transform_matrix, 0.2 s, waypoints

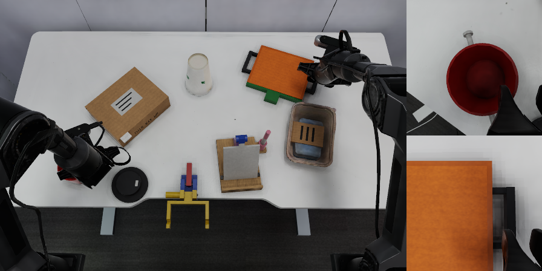R 528 -328 63, 40 -15 -91, -36 -93 0, 21. L 263 305 87, 35 38 -86, 52 -84 -16, 28. Camera 10 -2 857, 39 2 -92, 1 -100 -1
right matrix: 0.844 -0.359 0.398 0.528 -0.327 -0.933 -0.149 -0.328 0.425 -0.004 -0.905 0.063; gripper: 0.021
left matrix: 0.782 0.519 0.346 0.263 0.388 -0.839 0.382 0.305 0.489 -0.164 -0.857 0.087; gripper: 0.028

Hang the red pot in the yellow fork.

right matrix: 0.844 -0.359 0.399 0.528 -0.327 -0.933 -0.149 -0.328 0.426 -0.005 -0.905 0.063
left matrix: 0.770 0.528 0.358 0.272 0.396 -0.835 0.381 0.312 0.500 -0.152 -0.852 0.076
